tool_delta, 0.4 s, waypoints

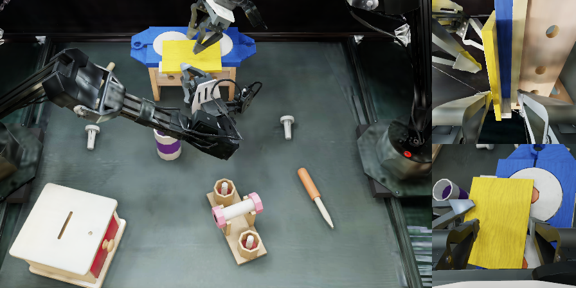R -38 686 735, -46 83 -33, -21 26 94, 62. L -59 719 669, -41 -1 91, -3 100 0, 34. Camera 857, 2 84 55, 100 -2 0

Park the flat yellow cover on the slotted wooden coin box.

R500499499500500500501 L499493501500500498500
